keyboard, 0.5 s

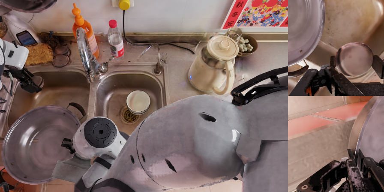R -219 747 149, -39 92 7, -90 -40 19, 11. L -389 664 373, 10 99 8, -58 -1 81, 65. Camera 818, 1 90 44, 100 -1 0

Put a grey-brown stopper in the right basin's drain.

R> x11 L> x40
